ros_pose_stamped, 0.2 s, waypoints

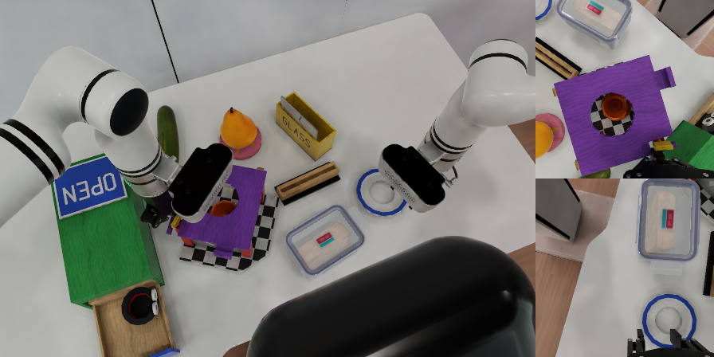R 273 -279 81, -1 0 -100, 97 26 -1, 43. L 369 117 134, 1 1 -100, -64 77 0, 0. Camera 99 56 767, 38 -15 -91, -36 -93 0
right_pose: {position: {x: 0.2729, y: -0.2788, z: 0.0808}, orientation: {x: -0.610, y: -0.793, z: 0.001, w: 0.004}}
right_gripper: {position: 0.0427}
left_pose: {position: {x: 0.3691, y: 0.1171, z: 0.1336}, orientation: {x: -0.341, y: 0.940, z: 0.001, w: 0.005}}
left_gripper: {position: 0.0000}

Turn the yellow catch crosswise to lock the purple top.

right_pose: {position: {x: 0.2728, y: -0.2789, z: 0.0808}, orientation: {x: -0.610, y: -0.793, z: 0.001, w: 0.004}}
right_gripper: {position: 0.0438}
left_pose: {position: {x: 0.3665, y: 0.1164, z: 0.1336}, orientation: {x: -0.349, y: 0.937, z: 0.003, w: 0.000}}
left_gripper: {position: 0.0220}
